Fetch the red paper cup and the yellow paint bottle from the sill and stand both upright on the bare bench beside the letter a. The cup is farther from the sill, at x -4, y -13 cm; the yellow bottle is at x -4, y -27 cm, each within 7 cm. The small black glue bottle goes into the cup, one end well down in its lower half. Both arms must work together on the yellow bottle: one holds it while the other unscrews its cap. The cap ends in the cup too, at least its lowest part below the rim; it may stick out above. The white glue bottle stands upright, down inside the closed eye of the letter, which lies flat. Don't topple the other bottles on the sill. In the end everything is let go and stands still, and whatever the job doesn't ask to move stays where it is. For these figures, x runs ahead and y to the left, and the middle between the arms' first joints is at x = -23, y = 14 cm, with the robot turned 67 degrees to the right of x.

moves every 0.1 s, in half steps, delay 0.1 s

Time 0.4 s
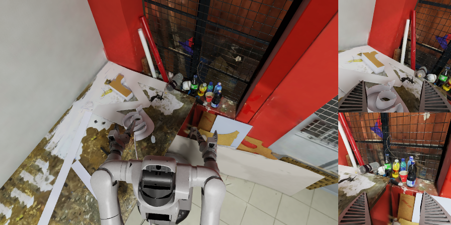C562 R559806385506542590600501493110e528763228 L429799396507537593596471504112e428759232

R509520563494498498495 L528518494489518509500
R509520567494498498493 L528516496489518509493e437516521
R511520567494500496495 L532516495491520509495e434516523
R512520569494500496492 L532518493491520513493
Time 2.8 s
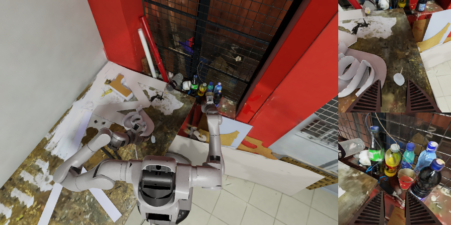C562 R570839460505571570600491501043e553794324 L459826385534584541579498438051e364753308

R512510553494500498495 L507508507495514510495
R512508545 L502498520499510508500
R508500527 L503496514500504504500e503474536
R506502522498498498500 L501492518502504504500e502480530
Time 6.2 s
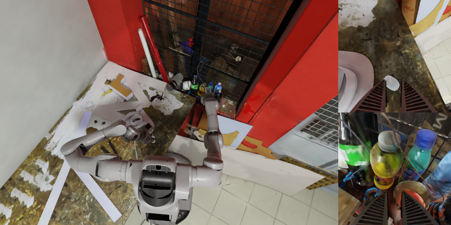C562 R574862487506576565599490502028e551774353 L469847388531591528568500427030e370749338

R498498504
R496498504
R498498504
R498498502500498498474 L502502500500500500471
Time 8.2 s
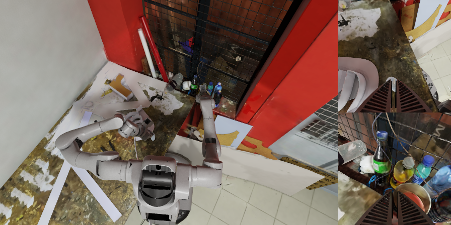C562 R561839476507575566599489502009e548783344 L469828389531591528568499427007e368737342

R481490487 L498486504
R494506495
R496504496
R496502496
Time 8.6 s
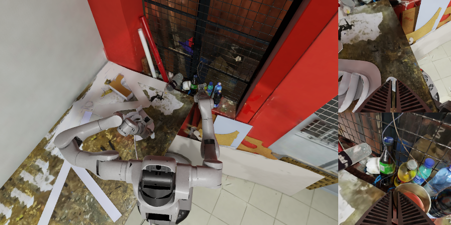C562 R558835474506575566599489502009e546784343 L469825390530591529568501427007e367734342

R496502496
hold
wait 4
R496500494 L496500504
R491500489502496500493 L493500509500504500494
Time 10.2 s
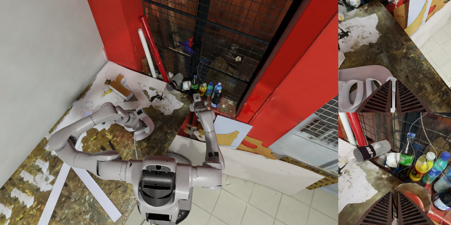C562 R543835455495572570598491517009e554794323 L456826404538591518545499411007e365727338

R453506440502484502493 L447496560502524502494
R455504439502486502493 L451492562504522500494
R453504440504486502493 L453494562504522500494
R451506440504486504493e533506437 L451496562502522500494
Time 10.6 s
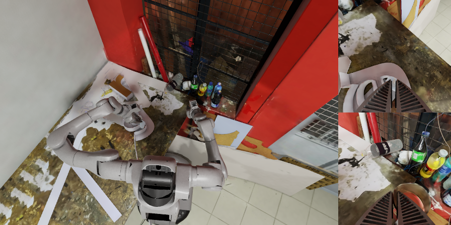C562 R536835445488570570597492525009e557797313 L447826412540591512530499405007e365725340

R451506438504484504493e535502441 L455496562502522500494
R463504441504486500493 L455496562504522500494e514522527
R457506441502486500493 L457496560504522500494e517522531
R455506443500488500493 L458506552500522500494
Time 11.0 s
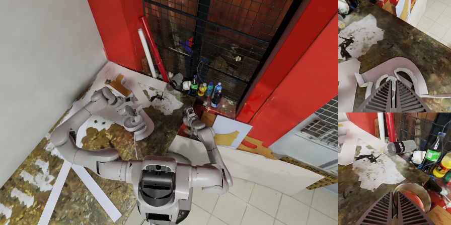C562 R526835433479568571594493534009e562798301 L438825423542591506514500401007e367727344

R451508446500488500493 L475510536500514500494
R449508446498488500493e524494470 L494516521
R452508448498488498493e524492476 L496536506
R456506451500488498493 L494552504
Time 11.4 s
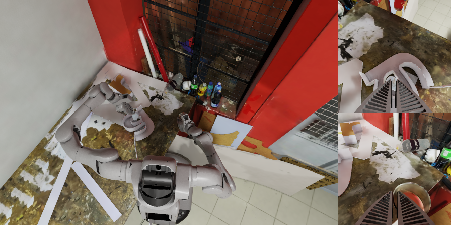C562 R516837421473568568590494542009e565797294 L434828428543590502505500400007e370730349

R450506448498488500493 L494558502e507508507
R449508446498488500493 L494558502e507508509
R449508446496488498493 L497540512
R452508448498490498493 L500542506
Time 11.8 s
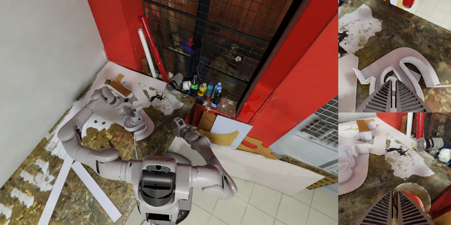C562 R506838411467569564587495550009e567797290 L434839428542591502505500400007e371732350

R452506450498490500493e519492488 L498536502
R454508450498488500493e524492494 L496528502
R456506453498488498493 L494518504
R452504454498490498493 L494512502
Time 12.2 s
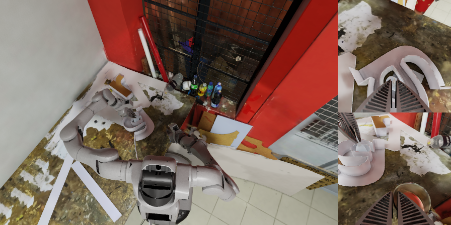C562 R495839400462571560582496557009e569796287 L434844428543590502505499400007e372735351

R454506454498490498493 L492508505
R454506454500490500493e516494499 L492508505
R456508455498490498493e512496503 L494506504502498502524e500488504
R457506461498492498493 L494506502502500502524e500486504
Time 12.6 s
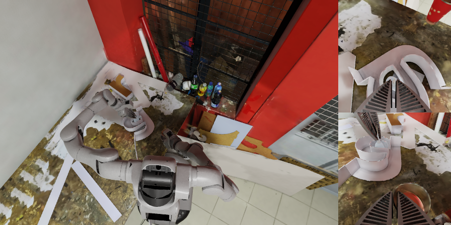C562 R485841389458572555578497563009e568796285 L434846428543590502505499400010e372735352

R455508463498492498493 L493486509502500502517
R457510465496494496493 L495480508
R462510473498496496493 L488472499500498502505
R460512471498496496493e479508514 L484456499500498502505
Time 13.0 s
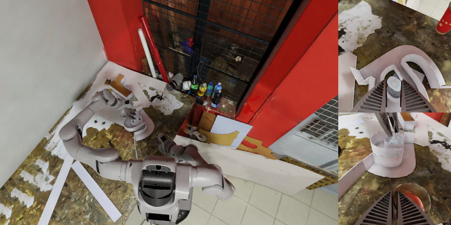C562 R475843379456575550574498567009e564797286 L433842428542591503505501400031e372732351

R470516478498498496493e491504519 L486440499500500500511
R477516488498498496493 L488432499500502500510
R486508495 L492454501500502500505
R492510497e518496519 L496454500500502500510
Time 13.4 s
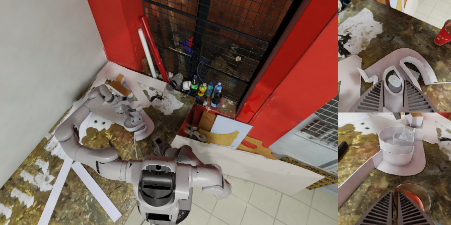C562 R470846376458577548573497568009e562798287 L431831428542591502503501400041e370727349

R496514496e530494522 L498442498498504500509
R505514508 L496438502500504502505
R500508504 L496464504
R500504502 L494474502500502502500
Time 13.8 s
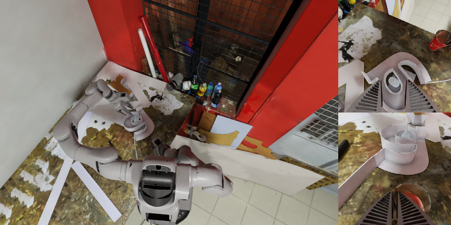C562 R469848375457577548573497569009e565797290 L432821428543590500500500400049e369724349

Re520494520 L492472501e500472504
R500502504e524494524 L494470504502502502500e500470502
R507500511 L497464514
R504500506 L500476504
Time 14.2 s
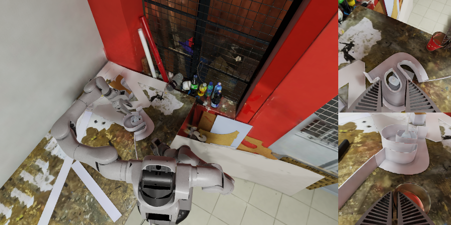C562 R469848375457577548573498569009e567797292 L431816428542591500499500400049e369720349

L500486498
L500488498498502498500
Re518494519 L498490498
Re518494521 L500490502e502478504
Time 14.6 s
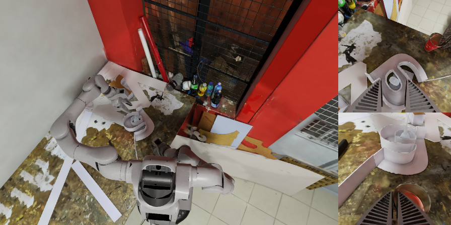C562 R469848375457577548573497569009e567797292 L431812428542591499497500400049e369719349

R504500506 L500490500e500476502
L497476514
L498490506
hold
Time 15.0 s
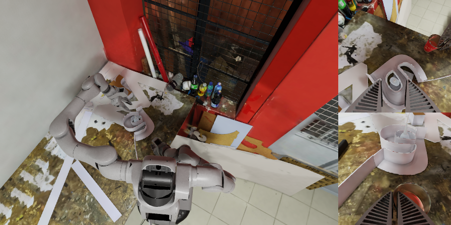C562 R469848375458577548573497569009e569796294 L431810429542591499497500400049e369716349

L500504498
L500504498
L500504498
hold
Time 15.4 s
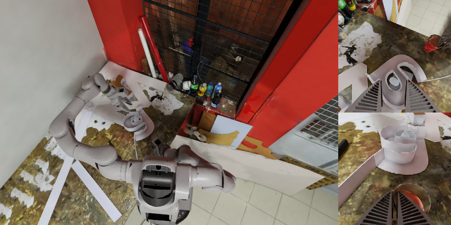C562 R469848375458577548573497569009e569796294 L431810428542591499497500400049e369716349

hold
R498500500500500500517
R498500500500500500517
R500500500500500500514
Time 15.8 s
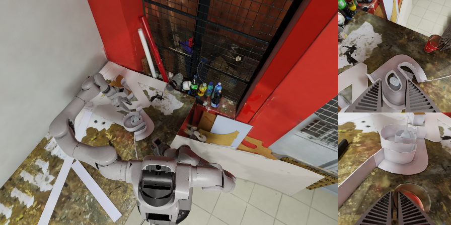C562 R469849375458577548573497569023e570796294 L431810428542591499497500400049e369716349

hold
hold
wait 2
R502494498
R502486496
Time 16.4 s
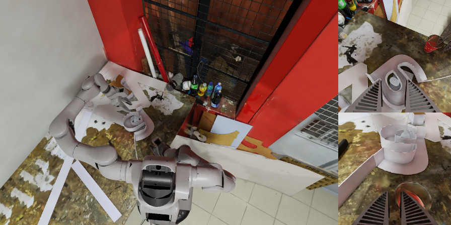C562 R469848375458577548573497569024e570796294 L431810428542591499497500400049e369716349

R509468493502500502500
R511456487504500506500
R519454488509500507500
R526456494511500511500
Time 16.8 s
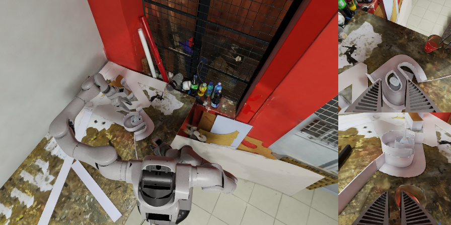C562 R470841374455574550573498569024e572795293 L431810428542591499497500400049e369716349

R540472519509504507500
R549488534506506504500
R550496544504508502500
R552500550502510502500
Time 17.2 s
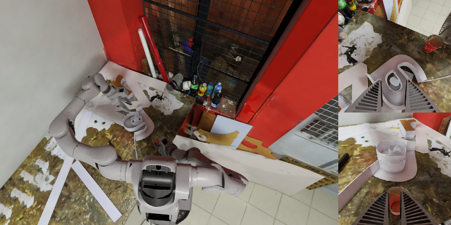C562 R478836378453569555575498566024e584788290 L431810428542591499497500400049e369716349

R550504550500508502500
R550504548500508500500
R552504550502508500505
R550502552502508502505
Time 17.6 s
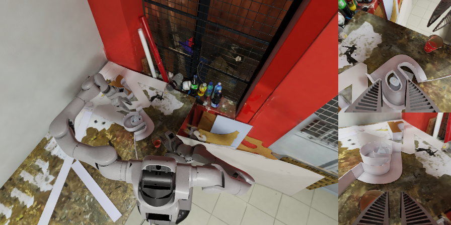C562 R488835389456568559579498562025e590784291 L431810428542591499497500400049e369716349

R552504552502510502500
R552504550500510502500e510492499
R550504548500508502500
R548506546500508502500
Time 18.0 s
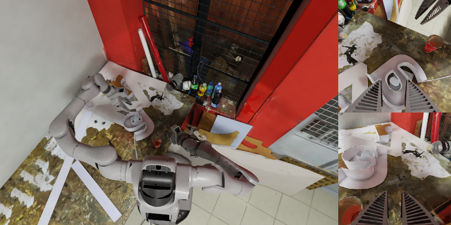C562 R499835401459566563583499556028e593781292 L431810428542591499497500400049e369716349

R550504550500508502500
R552502552500508502500
R552500554502508500500
R551500554502508500500e496502506
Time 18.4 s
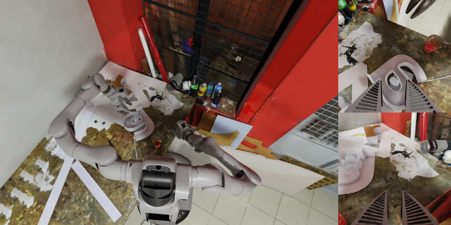C562 R508836410461565565586499552028e595780294 L431810428542591499497500400049e369716349

R551498556502510502505e495504506
R550502552502510502505
R551502554502508502500
R553500556504506500500
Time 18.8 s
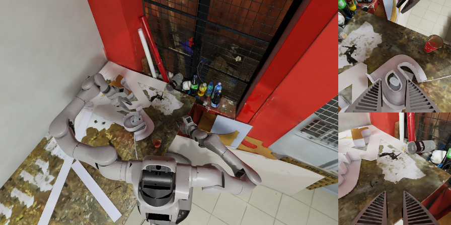C562 R517836420464564568589501546032e595780296 L431810428542591499497500400049e369716349

R558506553504504496500
R560512549504500494500
R562520545505498490500
R561526539505496488500e503496510
